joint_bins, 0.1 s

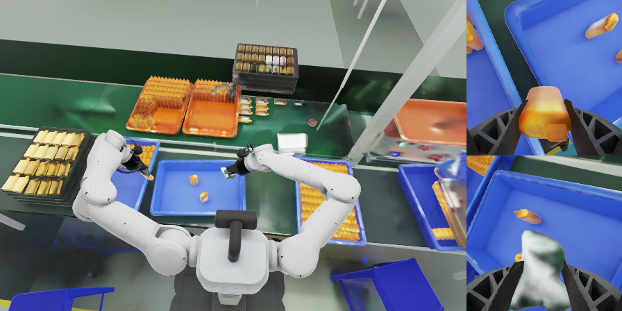R joints 12 -48 -16 -105 147 38 -24, 420 42 204, 13 61 -78, 47 -73 -49, 41. L joints 131 31 -99 -70 -73 44 -65, 404 445 176, 2 -30 -95, -41 -87 27, 40. Camera -189 10 1273, 55 1 -83, 5 -100 2

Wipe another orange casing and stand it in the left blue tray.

128 128 128 128 128 128 128 0 123 127 138 133 143 109 122 0
